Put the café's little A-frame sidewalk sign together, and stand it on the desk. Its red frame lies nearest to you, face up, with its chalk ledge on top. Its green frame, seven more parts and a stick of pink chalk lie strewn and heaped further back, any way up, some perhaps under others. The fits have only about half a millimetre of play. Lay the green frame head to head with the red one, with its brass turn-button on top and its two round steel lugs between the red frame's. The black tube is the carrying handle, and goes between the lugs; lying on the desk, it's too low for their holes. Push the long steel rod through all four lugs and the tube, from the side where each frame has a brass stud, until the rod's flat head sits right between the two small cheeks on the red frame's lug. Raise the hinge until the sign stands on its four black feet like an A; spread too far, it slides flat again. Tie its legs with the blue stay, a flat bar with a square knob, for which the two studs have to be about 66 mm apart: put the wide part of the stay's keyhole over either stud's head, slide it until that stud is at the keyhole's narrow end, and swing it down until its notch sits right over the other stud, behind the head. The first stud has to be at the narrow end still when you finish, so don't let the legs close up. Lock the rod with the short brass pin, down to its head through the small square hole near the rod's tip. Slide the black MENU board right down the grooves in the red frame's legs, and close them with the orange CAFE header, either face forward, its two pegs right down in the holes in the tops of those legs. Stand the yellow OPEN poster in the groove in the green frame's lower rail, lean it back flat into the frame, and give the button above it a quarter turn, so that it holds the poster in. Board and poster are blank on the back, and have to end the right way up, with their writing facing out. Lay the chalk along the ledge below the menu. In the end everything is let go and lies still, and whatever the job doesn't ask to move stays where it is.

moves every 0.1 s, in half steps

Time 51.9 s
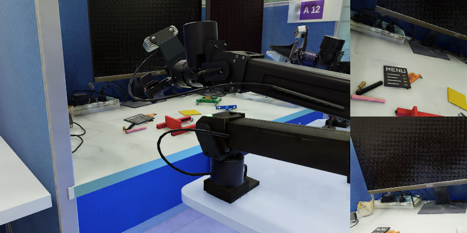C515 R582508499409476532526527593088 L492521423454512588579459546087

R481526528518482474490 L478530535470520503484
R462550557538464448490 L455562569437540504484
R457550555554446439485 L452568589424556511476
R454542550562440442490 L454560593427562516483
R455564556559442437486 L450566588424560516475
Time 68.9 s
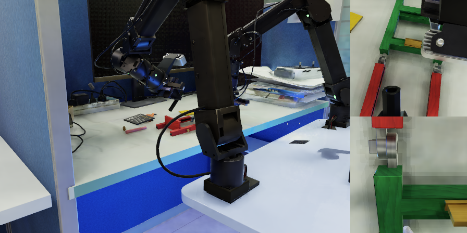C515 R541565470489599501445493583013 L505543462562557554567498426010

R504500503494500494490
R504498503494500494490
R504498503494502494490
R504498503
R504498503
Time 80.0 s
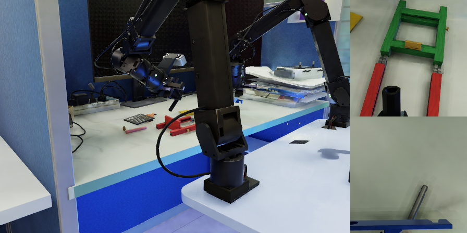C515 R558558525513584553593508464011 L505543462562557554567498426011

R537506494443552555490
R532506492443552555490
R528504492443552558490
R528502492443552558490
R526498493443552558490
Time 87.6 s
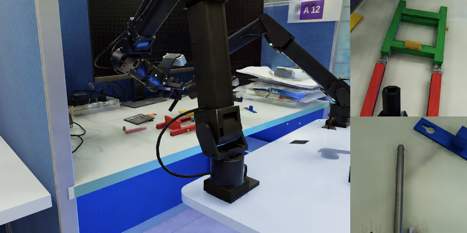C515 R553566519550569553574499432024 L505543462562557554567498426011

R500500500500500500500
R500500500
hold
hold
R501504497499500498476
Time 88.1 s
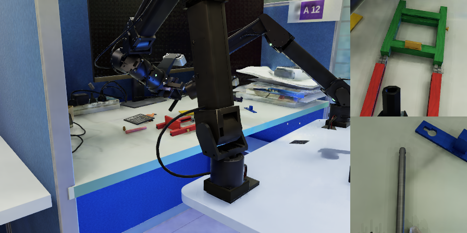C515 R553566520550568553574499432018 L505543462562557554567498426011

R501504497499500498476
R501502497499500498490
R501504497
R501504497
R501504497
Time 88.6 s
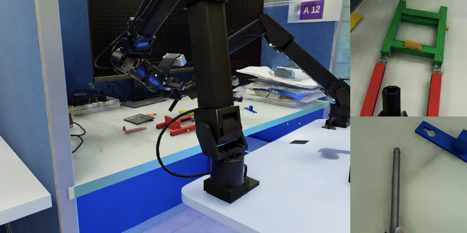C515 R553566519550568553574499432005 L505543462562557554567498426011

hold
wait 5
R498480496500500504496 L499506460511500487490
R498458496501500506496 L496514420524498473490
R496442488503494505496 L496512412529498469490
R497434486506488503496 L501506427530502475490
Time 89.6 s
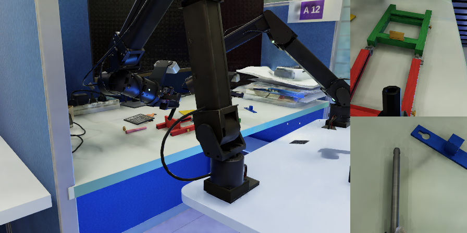C515 R553561517548570553575500434005 L503546448567541561568497427011

R487440446505464502496 L508500460519504485490
R479444409506444499496 L509496484508502494490
R465454385504432500496 L506494499
R464462386504432500496 L504496500
R466470389507432501496 L503496501
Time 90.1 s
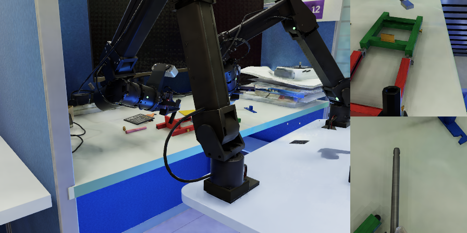C515 R548553491521570569596497473005 L503546445569535563568498426011

R465474387507430501496 L504496500
R464480386505430502496 L504498500
R461486385505430502496
R460496383505430502496
R462502382505432502496
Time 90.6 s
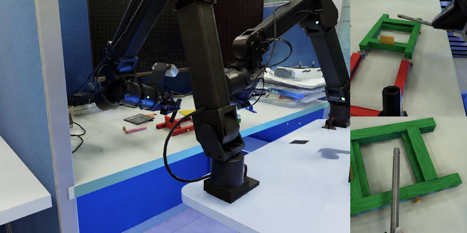C515 R541554459483570569595494530005 L504546445570535563568498426011

R465506401506442503496
R467510422506452503496
R476502463505474504496
R482490492506490506496
R488486507506498506496
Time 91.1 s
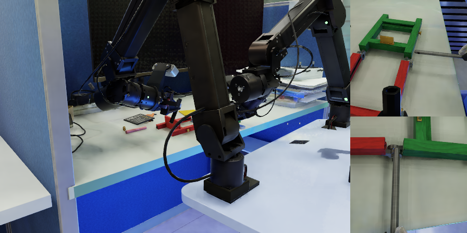C515 R538558445466571562584493553005 L504546445570534563568498426011

R489486508504500507496
R489484508504500507496
R490484507504500507496
R492486506503500505496
R495490503
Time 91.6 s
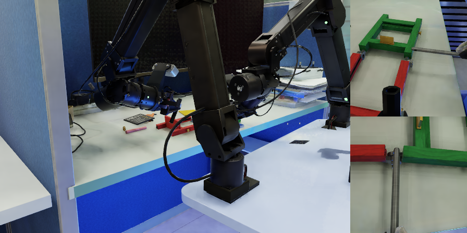C515 R537556446465569564584493553005 L504546445570534563568498426011

R496494500
R497496499
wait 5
R502512492499500503496
R508522485498502505496
R509520486
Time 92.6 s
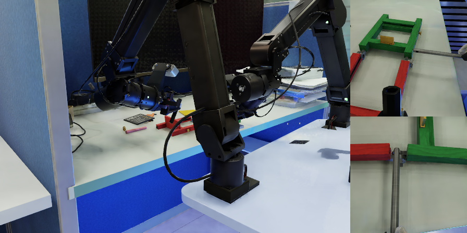C515 R537557444463568563584496553005 L504546445570534563568498426011

R508524489
R505526493501502502496
R507526492
R504522495
R504522500
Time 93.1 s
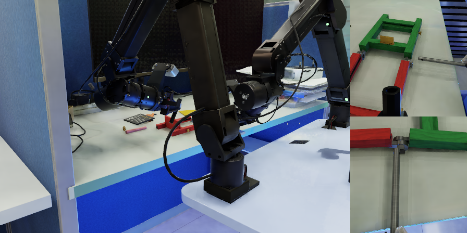C515 R538560443462568563585498553005 L504546445570534563568498426011

R503522501
R502522504
R501522506
R501520506
R503516505
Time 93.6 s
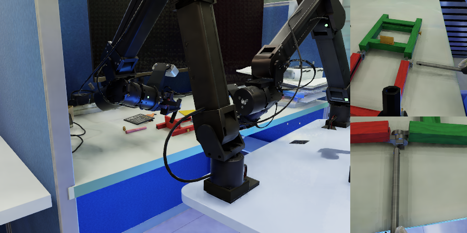C515 R538563443462568563585498552005 L504546445570534563568498426011

R504512503
R504510503
R504508503
R504508503
R504508503
R504506503
R501504502
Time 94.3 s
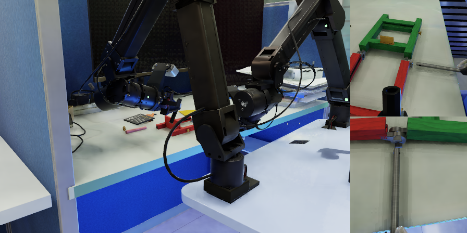C515 R538564443463568564585497553005 L504546445570534563568498426011

hold
hold
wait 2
L511508517465504498490
L520516533427506496490
L524522541406500503490
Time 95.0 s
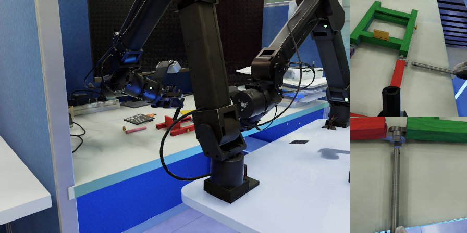C515 R538565444463568564585497553005 L507547450572548550565479427010

L523528535399488506491
L523530535401474519491
L522530536407464529491
L520528541421450540491
L515528544432440546491
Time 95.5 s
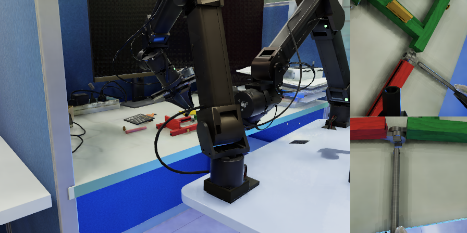C515 R538565443463568564585497553005 L514553461552584517583454469010

L511526551449428552491
L510524553462422557491
L509522554482416555491
L507520555498412556491
L503516553511418546491
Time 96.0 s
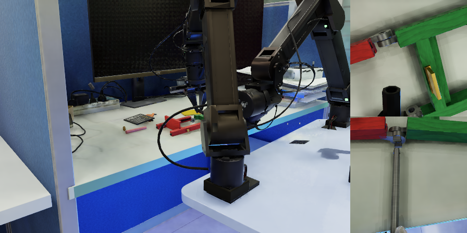C515 R538565443463568564585497553005 L520557471507599515595489530010

L501514549521426539491
L492508532518454525491
L482502517510478515491
L484498509504492507491
L484498509502496508491
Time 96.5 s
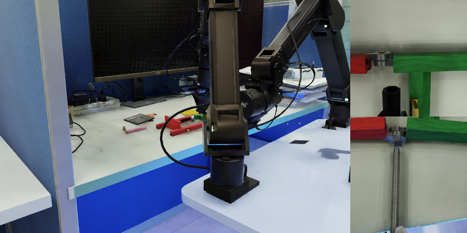C515 R538565443463568564585497553005 L522559475492597521586496551010

L486498508502496508491
L485498506502496508491
L488498504
L493498504
L497498504
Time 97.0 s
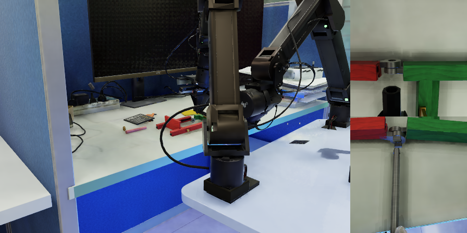C515 R538565443463568564585497553005 L519559475489597522585498553010

hold
hold
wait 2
L498508501
L497514499499502498491
L495518498
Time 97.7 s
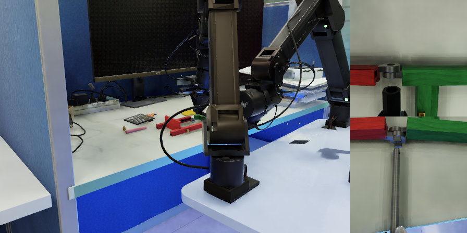C515 R538565443463568564585497553005 L519560476488597522585498553010

L496518497
L499518498
L501518497498502496491
L501518497
L504516498
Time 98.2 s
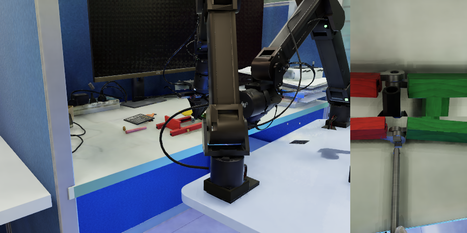C515 R538565443463568564585497553005 L518563476489597522584498554010

L504510498
L504506498
L504504498
L503504496
L503502496
L503502496
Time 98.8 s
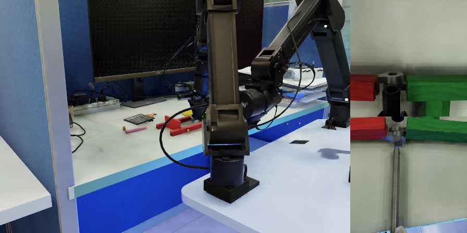C515 R538565443463568564585497553005 L518564476489597522585498553011

hold
hold
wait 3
L501500497
L505498497
L505496497
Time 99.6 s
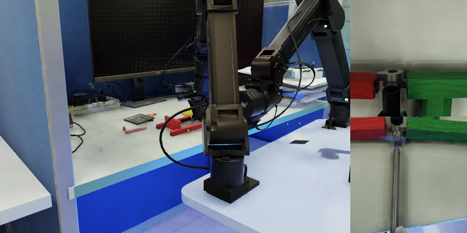C515 R538565443463568564585497553005 L519565475490597521585498553011

L504496495501498502491
L503496494
L503496496
L500502500
L500506500
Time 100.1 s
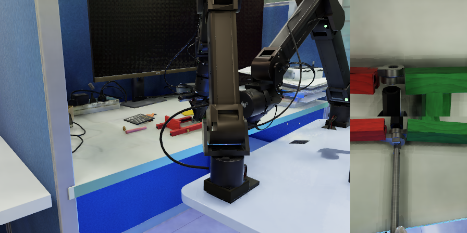C515 R538565443463568564585497553005 L519565474490597521585498553011

L500508500
L501508502
L499506503499498498491
L498504501496500497491
L498504501
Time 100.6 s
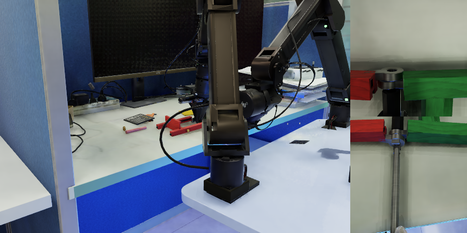C515 R538565443463568564585497553005 L519567474490598520585498553011

L500504500496500497491
L501504502494500497491
L501504502494500497491
L498504501
L498504501496500497491
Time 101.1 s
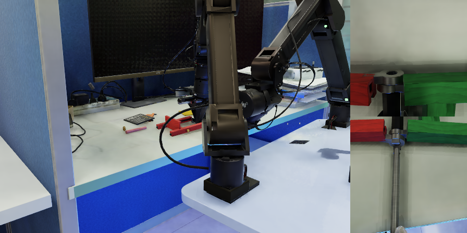C515 R538565443463568564585497553005 L519567474492598516585498553011

L501504502494500497491
L501504502494500497491
hold
hold
hold
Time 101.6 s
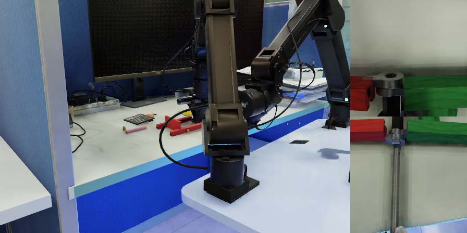C515 R538565443463568564585497553005 L519568474494599513585498553011

hold
hold
L498500501503500501491
hold
L498498501504498503490
hold
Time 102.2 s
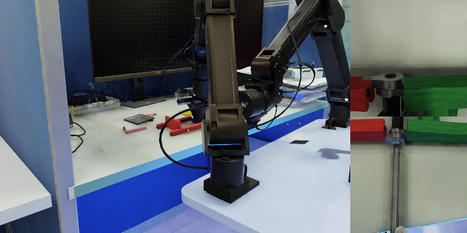C515 R538565443463568564585497553005 L519568474494599514585498553011

hold
hold
hold
hold
hold
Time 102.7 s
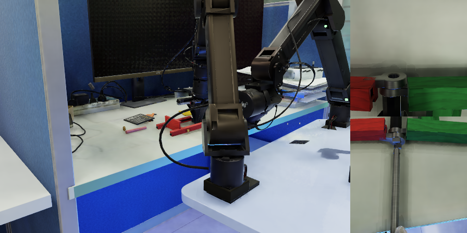C515 R538565443463568564585497553005 L519568474493599514584498553011

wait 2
R498500501
R496500502
R497500504
R497500504
R496500505
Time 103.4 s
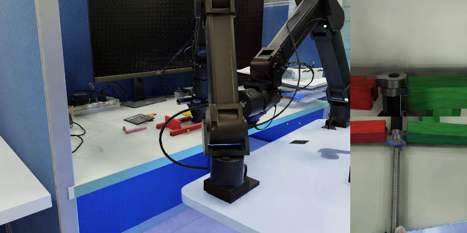C515 R537565444463568564585497552005 L519568474493599515584498554011

R495498507
R495498507
R495498507
R497498506
R496498509
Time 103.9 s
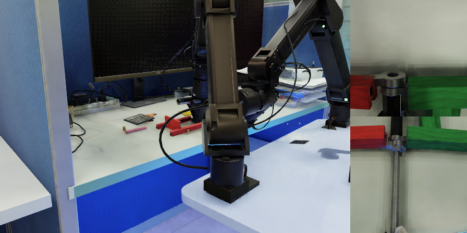C515 R536565446463568564585496552005 L519568474493599515584498554011

R495498507
R495496507
R495498507
R495498507
R494498510
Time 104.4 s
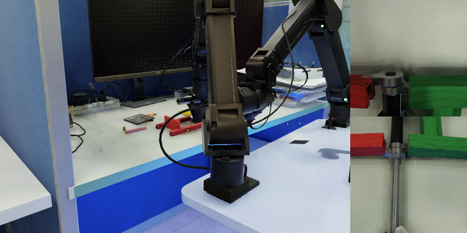C515 R535565447463567564585496553005 L519568475493599515584498554011

R494496510
R496496509
R495498507
R495498507
R495498507
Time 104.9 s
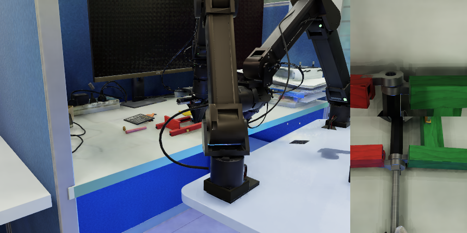C515 R534565450463567564585496552005 L519568475493599515584498554011

R497496504
R499498503
hold
hold
hold
hold
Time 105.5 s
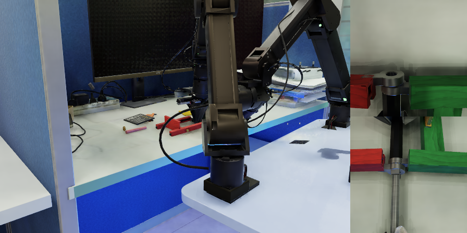C515 R533565450463567564585497553005 L519568474493599515584498554011

hold
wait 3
R497498504
R494498510
R490498512
R490498512
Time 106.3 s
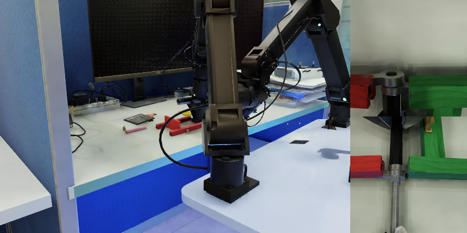C515 R532565452463568563585497553005 L519568474493599515584498554011

R495500507
hold
hold
hold
R500498500503500501532
R500498500503500501532
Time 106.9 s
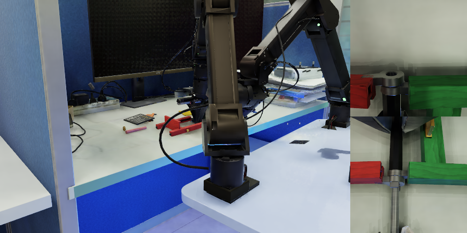C515 R532565452463568564585497553022 L519568474493599515584498554011

R498498501503500501523
R500500500501500502505
hold
hold
hold
R508500482505500504500
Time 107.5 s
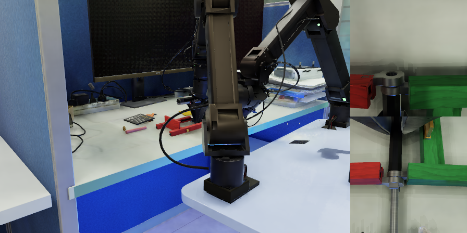C515 R532564452463567564585497553036 L519568474493599515584498554011

R519500467508500507500
R517502473507500505500
R516506483506502503500
R514504484509502504500
R516504480509502504500
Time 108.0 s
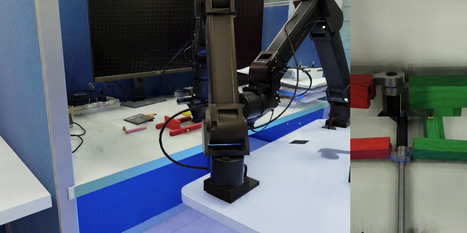C515 R535564445459561567585499553036 L519568474493599515584498554011

R514504488506502503500
R509504495505502502500
R508504494505502502500
R510504490505500502500
R512504489505500502500
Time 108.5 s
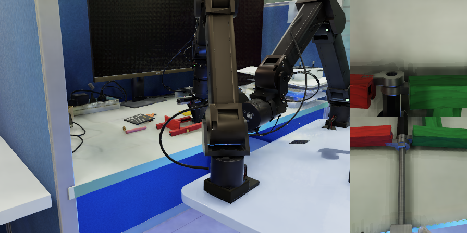C515 R537564442457557570585500553036 L519568474493599515584498554011

R510504490508502502500
R510504493507502501500
R508504498504500500464
R504502503502500499464
R502502504502500499479
